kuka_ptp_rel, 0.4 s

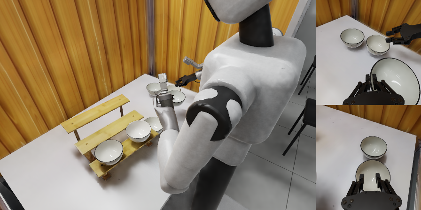R joints -23 39 16 -95 20 16 37, 431 -377 125, 77 35 -53, 46 -89 8, 30. L joints -12 3 49 -94 -23 40 2, 392 -198 134, 48 -72 -49, -76 -63 18, 7. Camera -71 493 734, 47 -63 -62, -80 -60 0

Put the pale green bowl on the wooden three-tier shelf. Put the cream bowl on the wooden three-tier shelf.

R: PTP_REL {A1 -0.27, A2 3.15, A3 -3.64, A4 0.10, A5 -4.13, A6 -6.03, A7 2.49}
R: GRIP(30.0)
L: GRIP(0.0)
